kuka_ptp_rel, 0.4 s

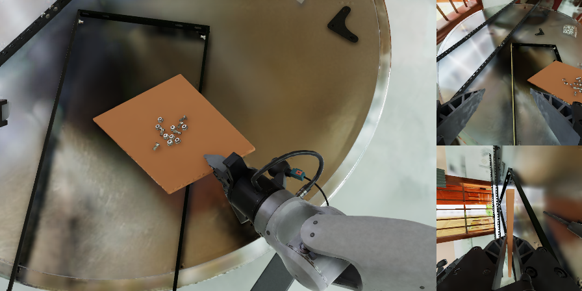R joints -69 -33 11 -117 138 -29 2, 360 -37 123, 74 53 -42, -34 -25 -91, 6. L joints 69 -16 -60 -110 -91 52 20, 460 297 217, 54 -16 -82, -26 -97 1, 83. Camera 91 -14 874, 36 -5 -93, -14 -99 0

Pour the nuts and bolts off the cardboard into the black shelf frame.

R: PTP_REL {A1 3.27, A2 0.27, A3 0.65, A4 -3.81, A5 0.89, A6 -1.94, A7 -8.19}
R: GRIP(0.0)
